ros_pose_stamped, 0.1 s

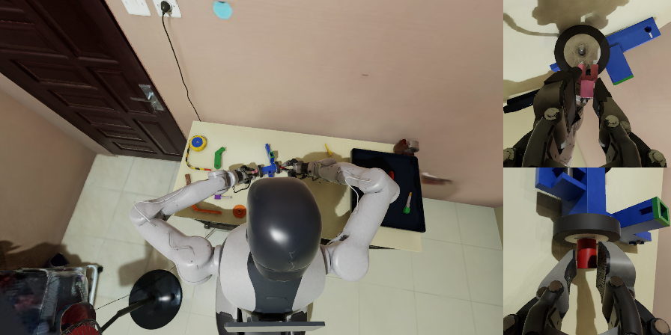R 458 -109 43, 23 86 -47, 75 15 65, 20. L 416 55 84, 40 -63 -67, 91 21 36, 12. Camera 26 56 1227, 34 1 -94, -1 -100 -1
right_pose: {position: {x: 0.4582, y: -0.1088, z: 0.0433}, orientation: {x: -0.415, y: -0.748, z: -0.502, w: 0.125}}
right_gripper: {position: 0.0200}
left_pose: {position: {x: 0.4164, y: 0.0550, z: 0.0842}, orientation: {x: 0.622, y: 0.668, z: -0.102, w: 0.396}}
left_gripper: {position: 0.0116}

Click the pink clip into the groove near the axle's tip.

right_pose: {position: {x: 0.4582, y: -0.1088, z: 0.0432}, orientation: {x: -0.415, y: -0.748, z: -0.502, w: 0.126}}
right_gripper: {position: 0.0000}
left_pose: {position: {x: 0.4172, y: 0.0519, z: 0.0793}, orientation: {x: 0.618, y: 0.673, z: -0.106, w: 0.393}}
left_gripper: {position: 0.0000}
